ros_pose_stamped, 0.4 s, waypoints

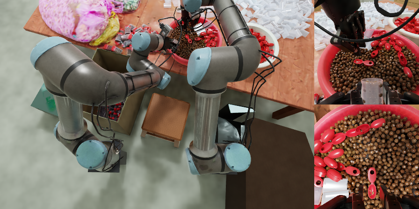R 721 -147 129, -13 -20 -97, -37 92 -14, 32. L 607 -59 155, 48 -57 -67, -76 -65 0, 37. Camera -27 38 999, 31 0 -95, 2 -100 1
right_pose: {position: {x: 0.7214, y: -0.1467, z: 0.1293}, orientation: {x: 0.184, y: -0.975, z: 0.087, w: 0.084}}
right_gripper: {position: 0.0321}
left_pose: {position: {x: 0.6068, y: -0.0591, z: 0.1548}, orientation: {x: 0.829, y: -0.384, z: 0.368, w: 0.172}}
left_gripper: {position: 0.0371}

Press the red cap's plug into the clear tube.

right_pose: {position: {x: 0.7233, y: -0.1438, z: 0.1245}, orientation: {x: 0.185, y: -0.975, z: 0.087, w: 0.089}}
right_gripper: {position: 0.0324}
left_pose: {position: {x: 0.6059, y: -0.0578, z: 0.1534}, orientation: {x: 0.829, y: -0.386, z: 0.367, w: 0.170}}
left_gripper: {position: 0.0004}
